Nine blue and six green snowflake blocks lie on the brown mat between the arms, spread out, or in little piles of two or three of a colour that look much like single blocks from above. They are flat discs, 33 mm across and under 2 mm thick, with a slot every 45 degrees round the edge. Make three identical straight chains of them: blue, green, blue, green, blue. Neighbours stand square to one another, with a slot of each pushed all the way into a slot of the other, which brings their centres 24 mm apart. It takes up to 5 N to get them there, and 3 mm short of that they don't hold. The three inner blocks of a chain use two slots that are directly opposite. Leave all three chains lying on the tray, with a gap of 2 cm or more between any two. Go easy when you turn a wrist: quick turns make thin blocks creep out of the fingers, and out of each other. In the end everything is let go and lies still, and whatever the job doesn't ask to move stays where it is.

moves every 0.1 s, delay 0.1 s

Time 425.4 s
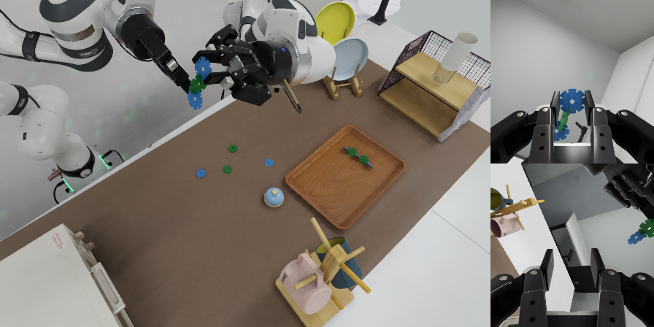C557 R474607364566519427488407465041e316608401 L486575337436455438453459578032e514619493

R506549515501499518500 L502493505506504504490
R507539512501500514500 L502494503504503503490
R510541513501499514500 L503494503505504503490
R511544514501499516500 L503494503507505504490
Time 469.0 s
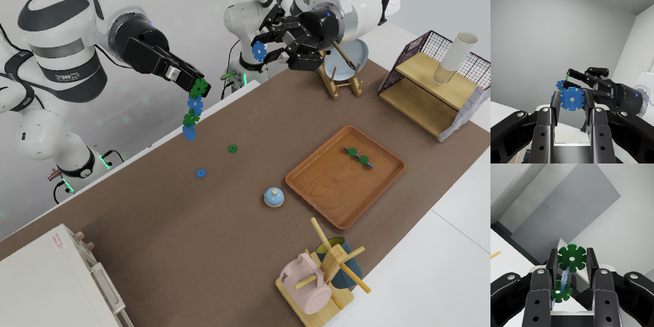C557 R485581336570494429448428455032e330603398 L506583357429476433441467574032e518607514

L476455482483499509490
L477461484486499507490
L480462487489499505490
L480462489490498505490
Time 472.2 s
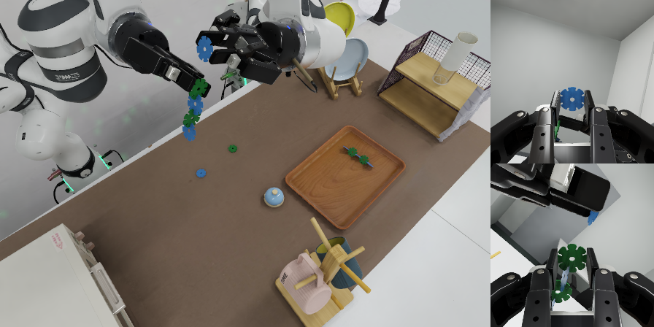C557 R485581336570494429448428455032e330603398 L488570341433457439444475579032e516618495

hold
hold
hold
hold
hold
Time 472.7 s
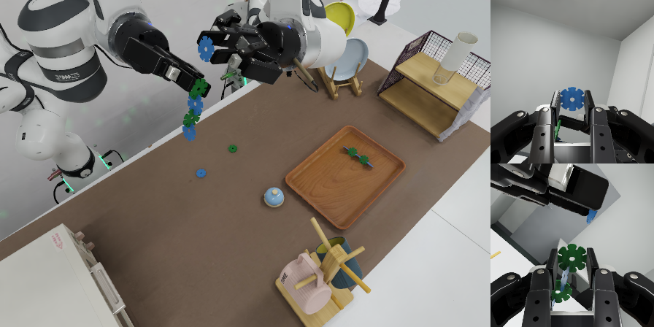C557 R485581336570494429448428455032e330603398 L488570341434457438444475579032e516618495

hold
L499503499
L498505497500501501490
L498507496
L497509494
L497508494500502501490
L496507494
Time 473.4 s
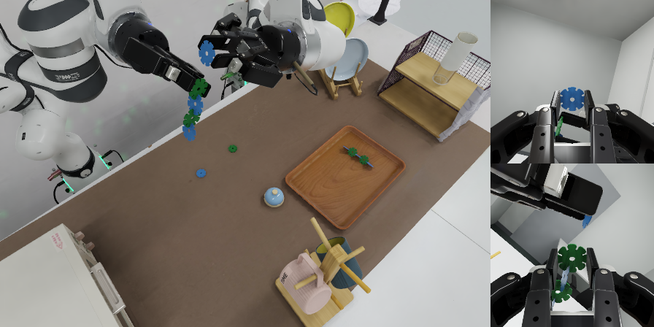C557 R485581336570494429448428455032e330603398 L489571340434458438444474578032e516618495

L496506495
L496505495
L496504496
L496502496
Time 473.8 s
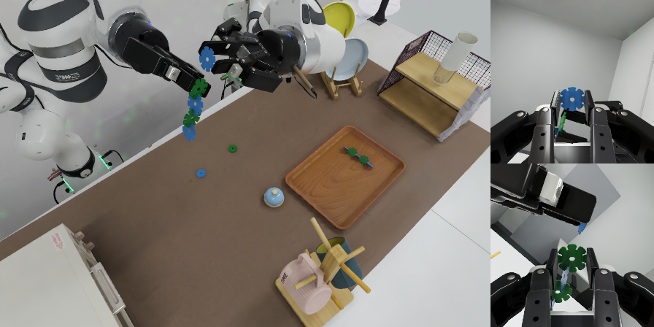C557 R485581336570494429448428455032e330603398 L489573339434458438444473578032e516618495

L496501497
L496501497
L496501497
L496501497
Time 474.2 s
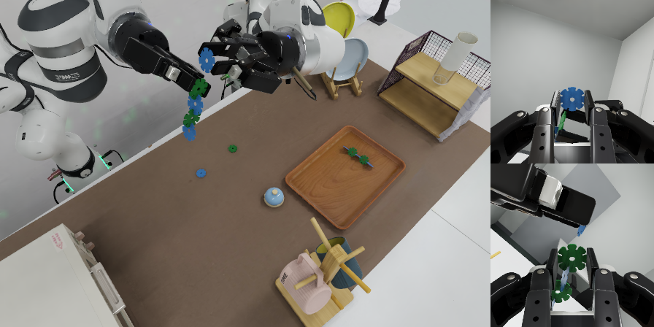C557 R485581336570494429448428455032e330603398 L488573339434458438444473578032e516618495

L498500497
L500498497
L501496498
L501497499
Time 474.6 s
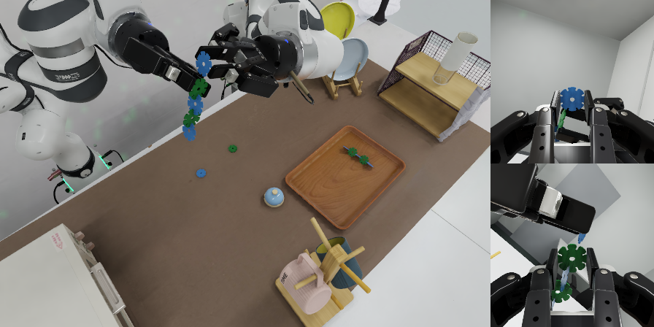C557 R485581336570494429448428455032e330603398 L487574339433457439445473579032e516619494

L501498499
hold
hold
hold
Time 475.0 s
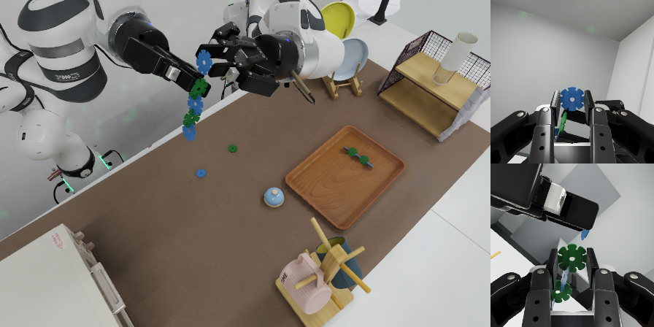C557 R485581336570494429448428455032e330603398 L488573338433457440445474579032e516620493

hold
L499502501
L499503500
L499503500
L499503500
L500502501
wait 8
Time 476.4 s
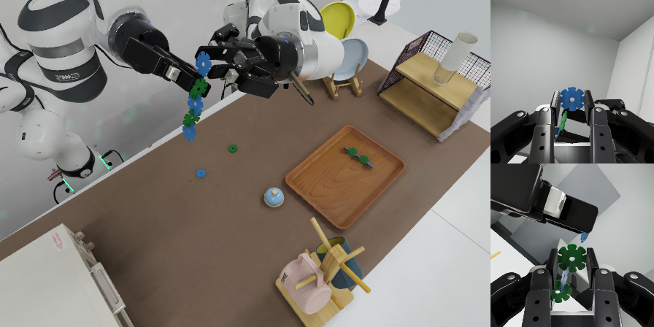C557 R485581336570494429448428455032e330603398 L487574338433457440445473579032e516620493

hold
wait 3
L499501501
L498503501
L498503500
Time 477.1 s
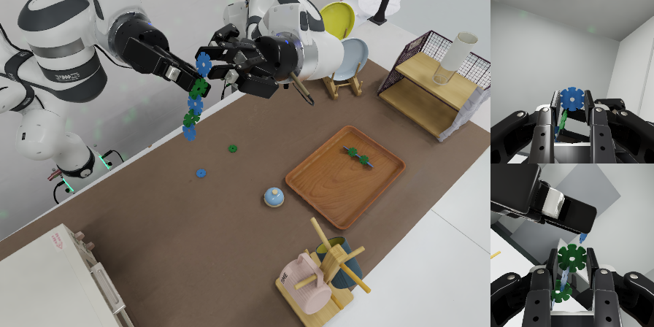C557 R485581336570494429448428455032e330603398 L487574338433457439445473579032e516619493

L499502500
hold
hold
hold
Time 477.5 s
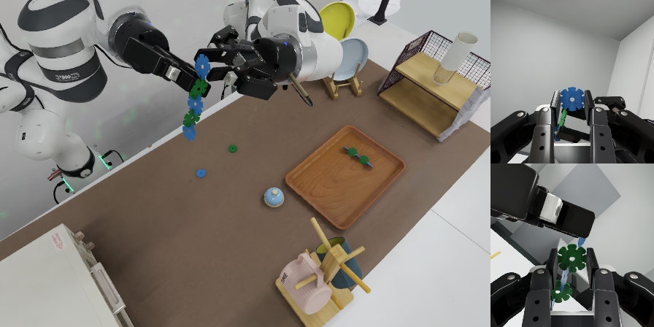C557 R485581336570494429448428455032e330603398 L487575338433457439445473579032e516619493

hold
L501500499
hold
hold
hold
hold
hold
L499500499
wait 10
L500501499
hold
hold
hold
hold
hold
hold
hold
L499500499
L499502498
L499503498
L499503498
L499502498
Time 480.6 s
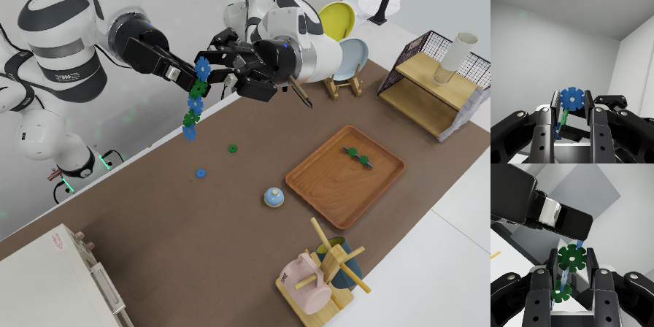C557 R485581336570494429448428455032e330603398 L487576338433457439445473579032e516620493

hold
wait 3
L499503498
L498507497
L498507497
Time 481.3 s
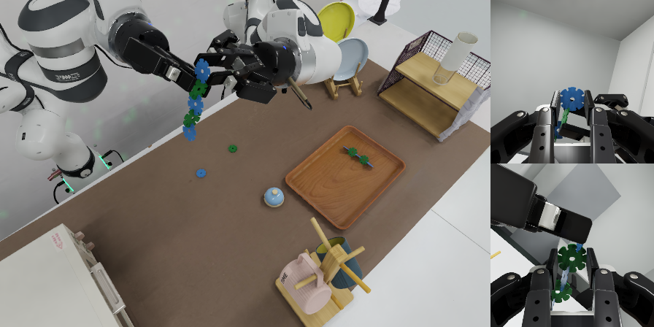C557 R485582336570494429448428455032e330603398 L487576337433457439445473579032e516620493

R500499500501499498490 L498509496
R500499501502499497490 L497510496
R500498501500499500490 L497509496
R500498501496500504490 L498508497
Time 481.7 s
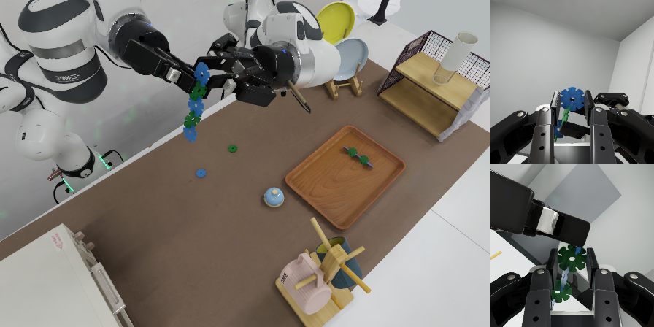C557 R485582335570495429448428454032e330603398 L486577337433456440445474579032e516620492

R500498502497500502490 L498507497
R500497502499500500490 L498507497
R500497502 L498504499
R500497502 L499501500
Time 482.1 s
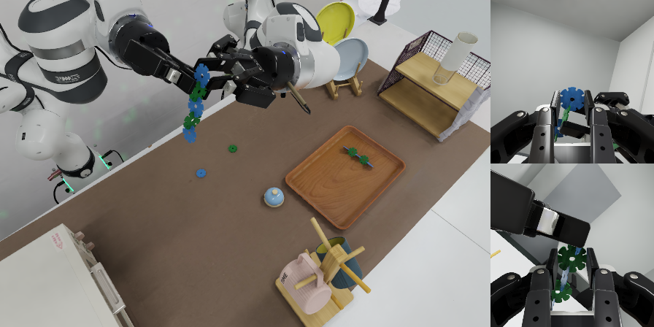C557 R485582335570495429448427455032e330603398 L487577337434456440445474579032e516620492

R500497502 L499498502
R500497502 L499498502
R500497502 L499498502
R500498502 L499499502
R500498502
R500499502
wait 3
L500501501502500500514
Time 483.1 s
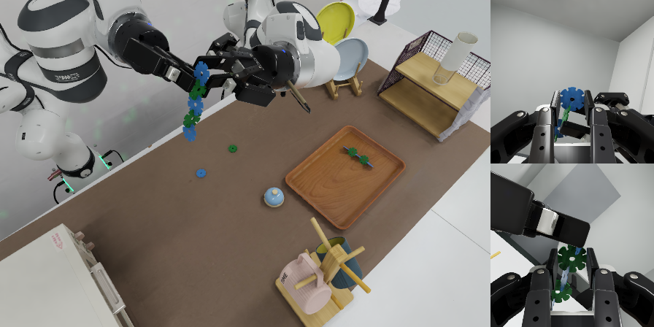C557 R485581335570494429448428455032e330603398 L486577337434456440445474580032e516620492

L500501501502500500511
L500501501501500500511
hold
R499502496
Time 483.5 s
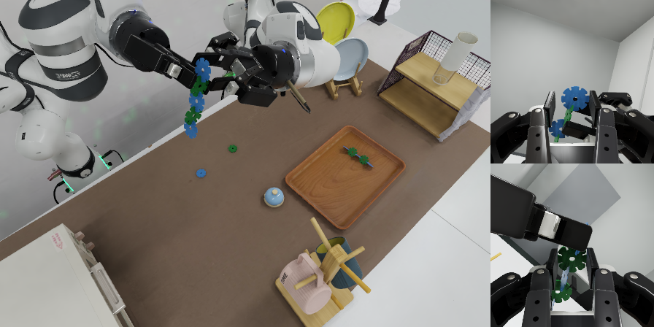C557 R486581337570494429448428455032e330603398 L486577337433456440446473580043e516620492

R498502495
R498502495 L499500500
R498502495 L497499499
R499502497 L497498499
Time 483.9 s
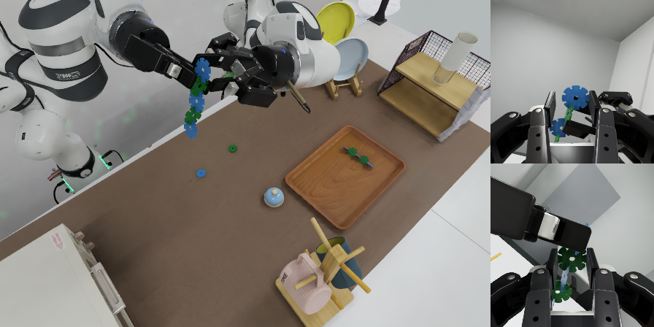C557 R486581336570494429448428455032e330603398 L486577337433456439445473579043e516620492

R499501498 L498498499
L499498499
L500497500
L500497500
L500497500
L500498499
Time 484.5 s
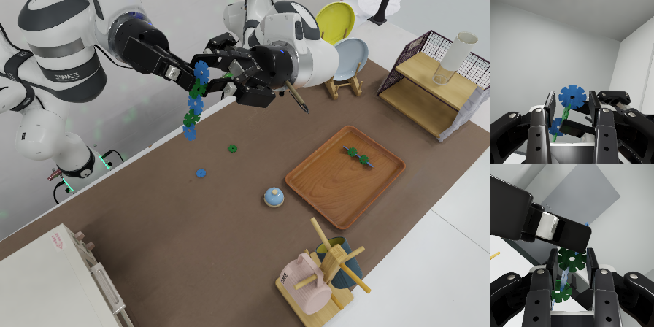C557 R485581335570494429448428455032e330603398 L486577337433457439445473579043e516620492

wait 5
L499500498
L499500498
L499500498
L500500498
L500501498
L501501498
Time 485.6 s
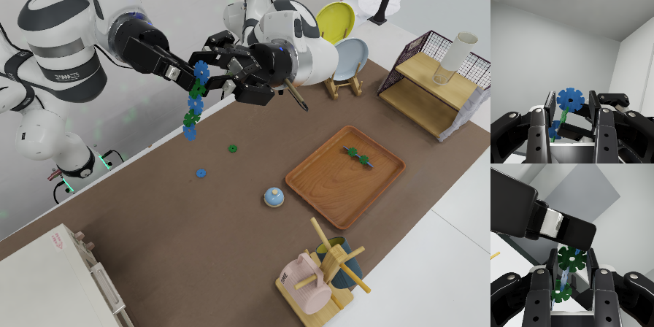C557 R485581335570494429448428455032e330603398 L485576337434456439445473579043e516620492

hold
hold
hold
hold
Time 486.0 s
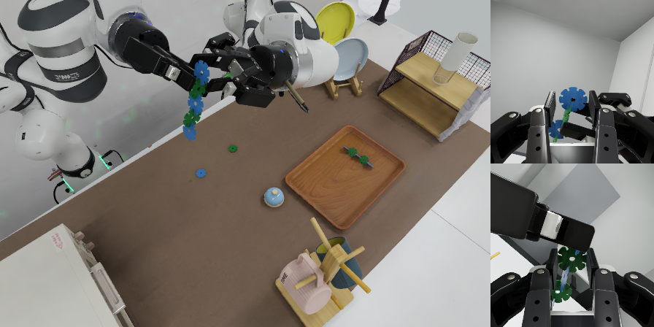C557 R485581335570494429448428455032e330603398 L486577336434456439445473579043e516621491

hold
L499500501500500500460
L499500501500500500460
L500500501500500500460
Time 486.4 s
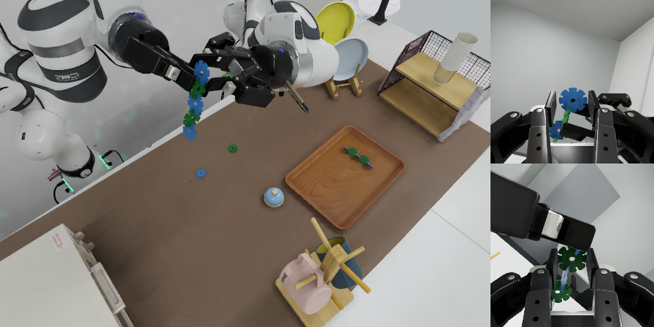C557 R485581335570494429448428455032e330603398 L485576336434456439445473579036e516621491

L500500500500500500469
R500501501500499500514 L500500500500500500469
R501501501500499500510 L500500500500500500469
R500501501500499500510
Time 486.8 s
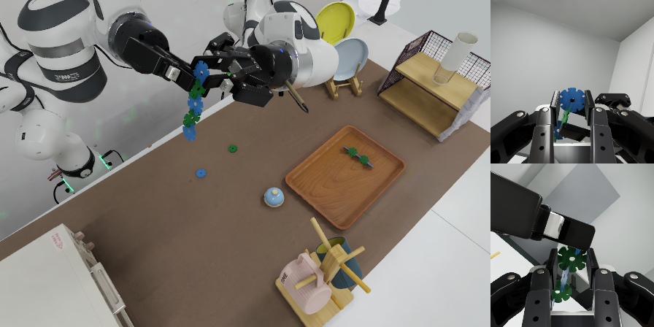C557 R485581335570494429448428455035e330603398 L485576336434456439445473579032e516621491

hold
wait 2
R490501511500500502500
R480503522500500504500
R469504532500500505500
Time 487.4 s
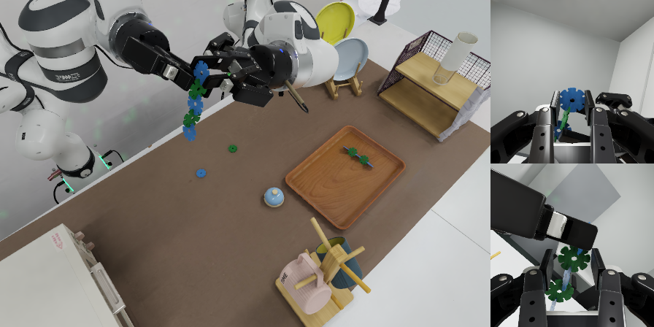C557 R485582336570494429448427455042e329603398 L485576336434456439445473579032e516621491

R467504529500501505500
R464512530501502508500
R465520532501502512500
R466527534501503516500
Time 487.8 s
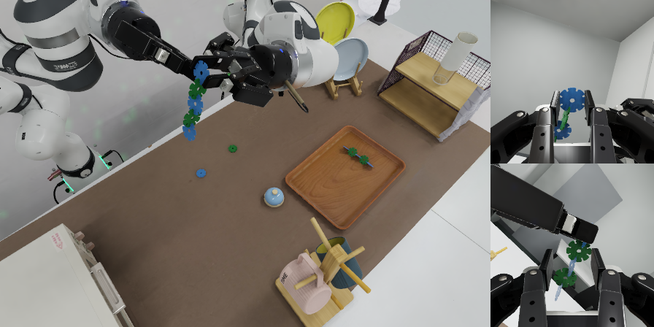C557 R480582345571496430453424455042e323605399 L485576336434456439445473579032e516621491

R472523526501503513500
R476528525501502514500 L508503509
R481534524501502515500 L516506517501500500490
R484540527501501517500 L523509525
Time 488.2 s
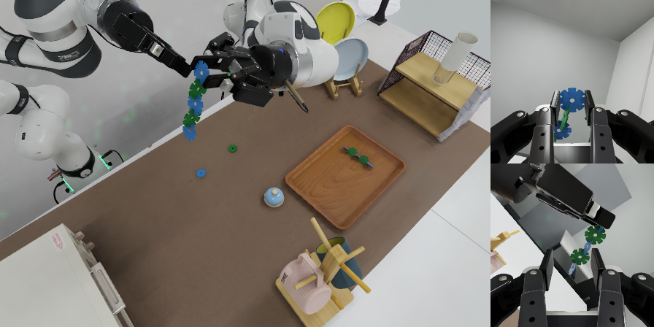C557 R475588355571505430462418456042e317608400 L486577336434456439445473579032e516621492

R486532522501501514500 L521508527
R488534521502501514500 L523508532505501500490
R490537520502501516500 L522508536508502499490
R493542523502500518500 L523510539511503499490
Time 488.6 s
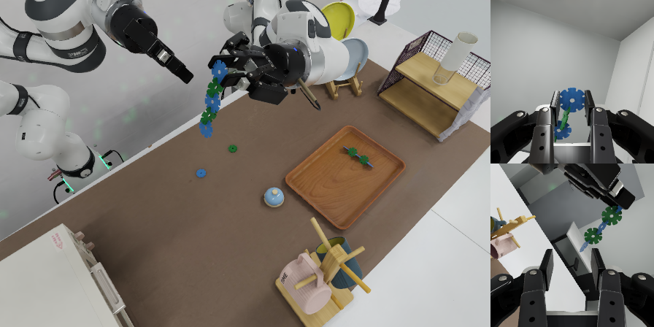C557 R474598361570514430474414457042e315608401 L492579340433458439446471579032e518617496

R493534520502500515500 L519509535510502499490
R496536519502499515500 L521511536511502499490
R498539519503499516500 L521514537512502499490
R501544521503499518500 L523516539513503499490
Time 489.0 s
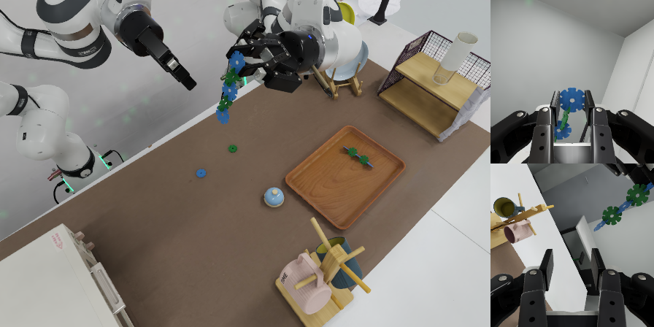C557 R474608367568524431487411456042e315608401 L498580347432465436447464577032e519612504

R501535517503499515500 L519513534510502499490
R504537518503499516500 L520514535510502499490
R506540518503498517500 L520515535511502499490
R508545521503498519500 L523518537513503499490
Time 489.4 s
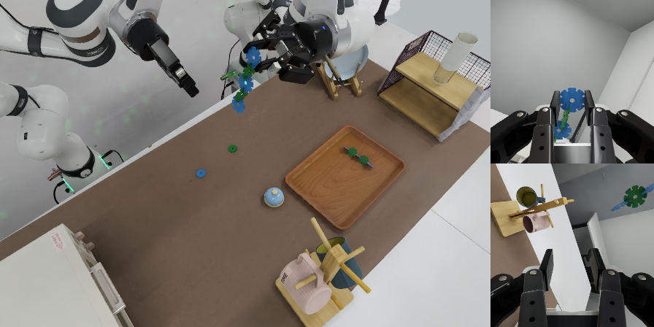C557 R475618373566534433500411455042e316608400 L505583353430473434448456573032e519609510

R507536517503499515500 L519514532510502500490
R507537518503498516500 L520515533511502500490
R507539520503497517500 L520517532512501500490
R508544523504497519500 L523520534513502500490
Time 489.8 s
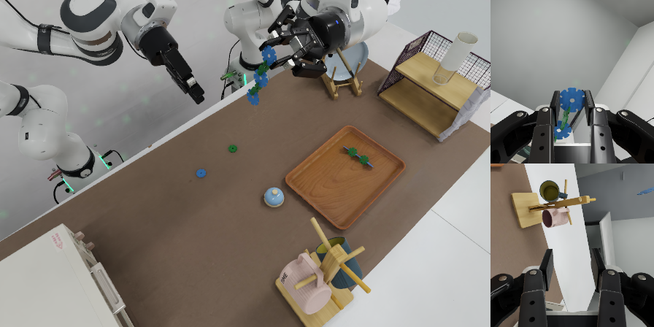C557 R477629378563543435513412454042e320606400 L511587359429481433449449569032e519607515

R506534518503498515500 L518515530509501500490
R507535519504497516500 L519517530510501500490
R507537521504496517500 L519520529511501500490
R507541524505496519500 L521523530513501500490
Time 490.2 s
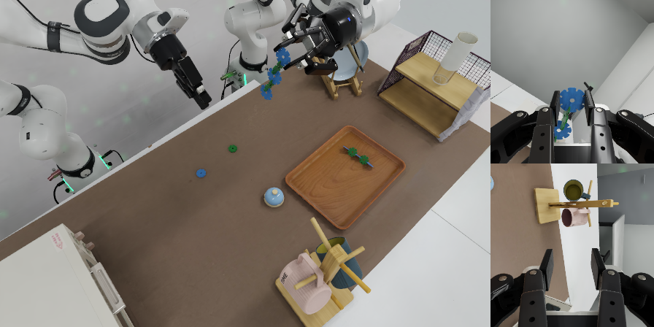C557 R479639383559553439527416453042e325605399 L518591364428489431448442563032e520605519

R509544526505495519500 L525525531514501500490
R510545527506495520500 L526527530514500500490
R511545527506494520500 L525527529514500501490
R512543527506494520500 L523529527514500501490
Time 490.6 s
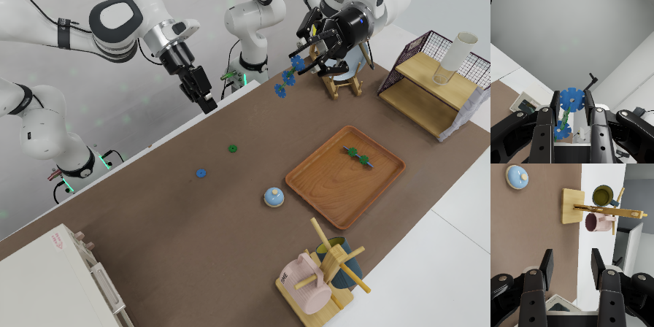C557 R480652390553564444543423452042e330603400 L526599368428500430448434554032e521605521

R512542528507493520500 L522530526514500501490
R512541528507493519500 L522530524514500501490
R512541529507493519500 L521530523514499501490
R513541529508493519500 L521530521514499500490
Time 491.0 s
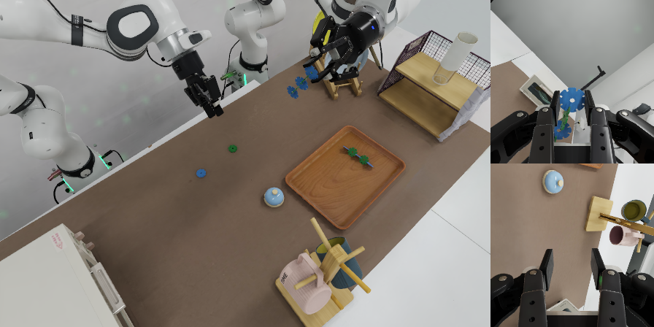C557 R481665398545575452558434452042e338601401 L534607372429511430447427543032e522605522

R513541530508493519500 L521531519513499500490
R514541530509492518500 L521531517513499501490
R514541531509491518500 L522533516514499501490
R514540530509491517500 L521533514514499501490
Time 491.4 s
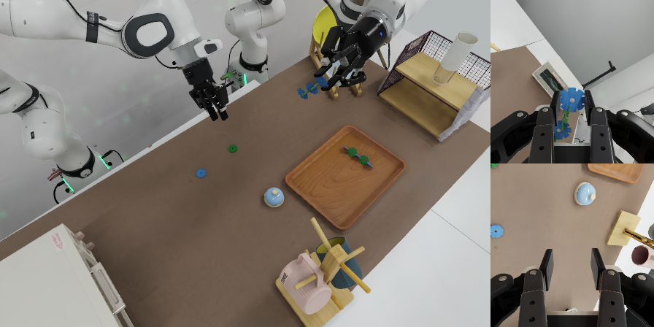C557 R483677405535584460572448454042e347600402 L541616375431522431445423531032e523605522

R514541530510491516500 L522534513514499501490
R515543529511491516500 L523534512514498501490
R515542528511491515500 L522532511513498501490
R515543526511490515500 L523532510513498501490
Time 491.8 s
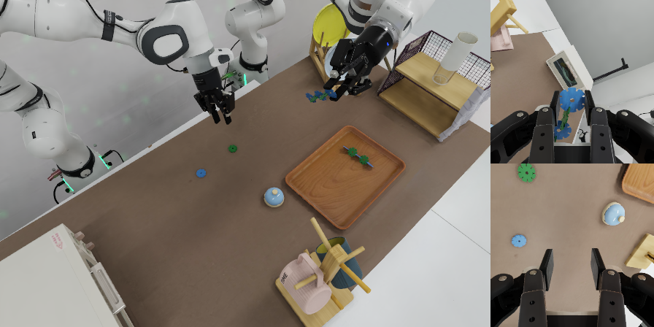C557 R484689413525592469583463457042e356600405 L548626377434532432443420517032e524605521

R514544526512490515500 L523532510514498501490
R514542524512490514500 L522529510513498501490
R514544522512490514500 L524530509513498500490
R514545521513490514500 L525531510514497500490
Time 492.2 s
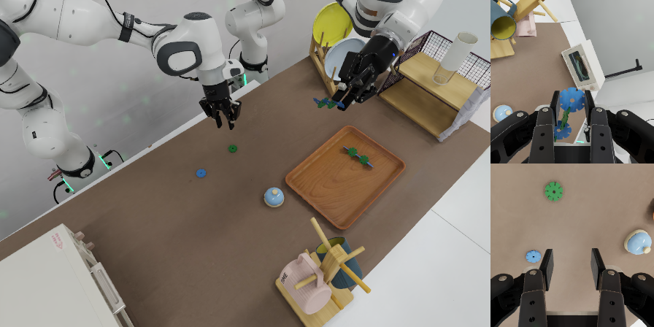C557 R485702418514597480590480463042e365601408 L555636379437542435442419503032e526606520

R513543519512491512500 L523529509513498500490
R514545516513491512500 L523529509513497501490
R513547513514490512500 L524531509514497501490
R513543511514491511500 L522529509513497500490
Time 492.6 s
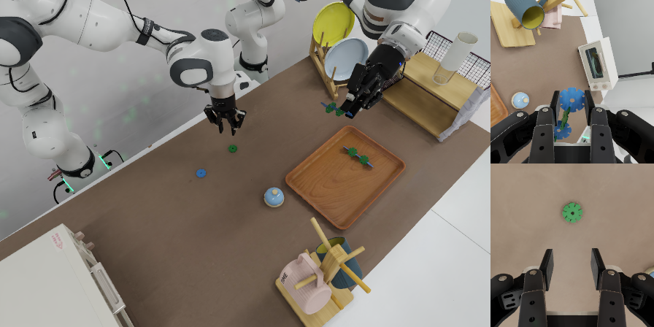C557 R486714423503600491595495470042e375604412 L562645381441552438441420489032e529608517

R514543507510494508500 L524531510514496500490
R513543506507497504500 L526533510514495500490
R512536508505499502500 L522528510512496500490
R510532509505499501500 L523530509513495500490
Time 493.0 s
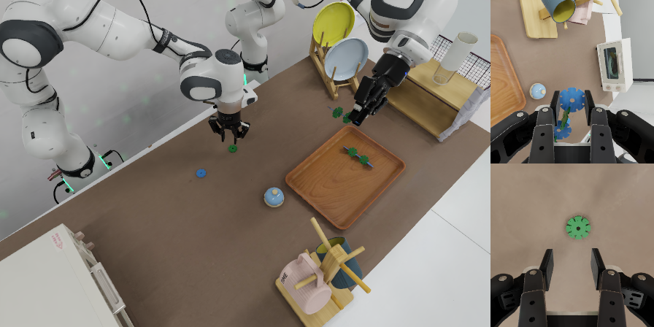C557 R487727423496600498597504476042e383607414 L569655383445561443440424475032e531609514

R508527509505500501500 L525533510514494499490
R507521507505500501500 L521528508512495500490
R506517506505500501500 L522531508512494499490
R506514506505500501500 L523535507513493499490
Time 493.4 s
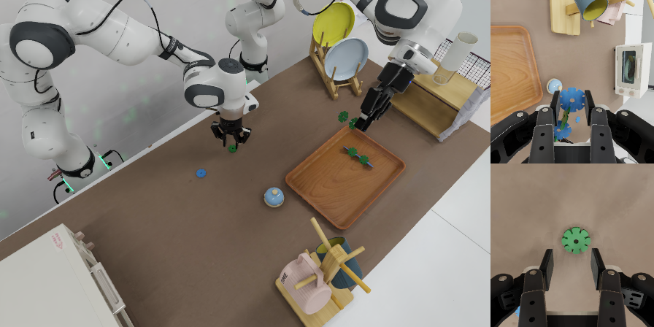C557 R488734423495600497597504476042e388609416 L576664385450569448441429462032e533611511

R506511506505500500500 L519531507511494499490
R506508507505500500500 L519535506512493498490
R505507507505500500500 L519538506513493498490
R504506507505500501500 L515533505511494498490
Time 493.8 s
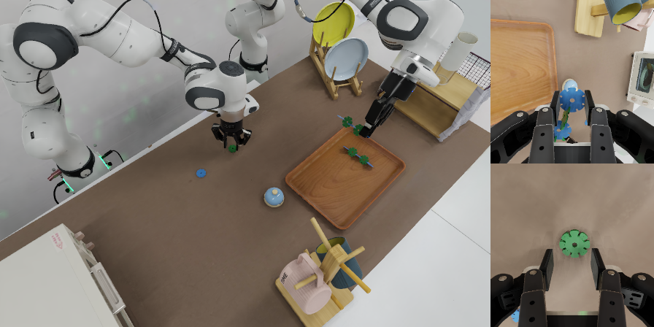C557 R488736423495600497597504476042e389610416 L582674387455577454442436449032e535613509

R504505506505500501500 L514536505512493498490
R504505506505500501500 L514540505513492497490
R505505504504500501500 L511535505511493497490
R505504503 L510539504512492497490
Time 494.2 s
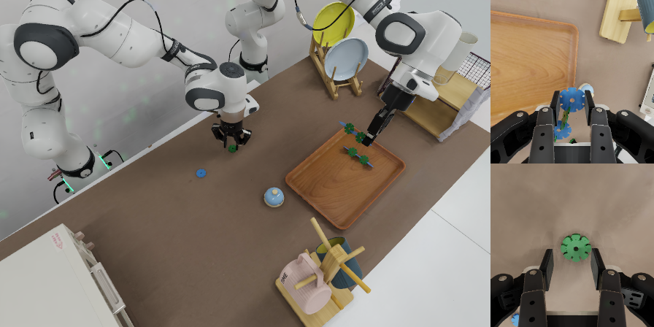C557 R488736424494600500597505477042e389610416 L587685388461583461445445438032e536616505

R505502502 L509542505513491496490
R504500502 L508537505511492497490
R502499502 L506540505511492497490
L505544506512491496490
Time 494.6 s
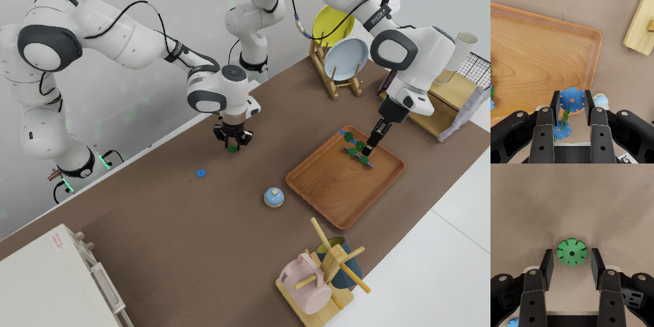C557 R489737425494600502597506477042e391611416 L590696388468589467448454428032e536618501

L504538507511492496490
R498499500 L502542507511492496490
R498499499 L500545508512491496490
R498499499 L500539509511492496490
